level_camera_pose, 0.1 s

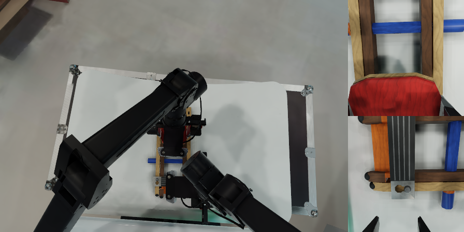R 66 687 -43, -17 98 1, 2 0 100, 36. L 1 697 101, -1 95 -31, -100 -1 3, 78. Camera 759, 0 98 22, 100 0 0
R516672239483598501502500600036 L500674275499595469400499503078

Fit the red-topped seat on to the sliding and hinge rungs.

R516672239483598501502500600035 L500676276499595469400500503037
